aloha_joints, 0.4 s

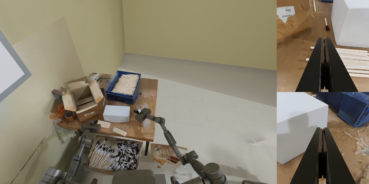R joints 138 -102 -87 -53 54 38 -46, 707 -10 99, 62 66 -42, 73 -68 0, 0. L joints 78 112 -91 -102 5 49 -8, 597 367 92, 85 -14 -51, -15 -99 2, 0. Camera -118 -5 1234, 70 -3 -71, -3 -100 2
[1.362, 1.963, -1.593, -1.780, 0.091, 0.856, -0.145, 0.00, 2.414, -1.776, -1.520, -0.927, 0.943, 0.668, -0.799, 0.00]

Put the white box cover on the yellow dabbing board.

[1.263, 1.966, -1.608, -1.669, 0.112, 0.832, -0.173, 0.00, 2.465, -1.788, -1.517, -0.814, 1.004, 0.622, -0.881, 0.00]
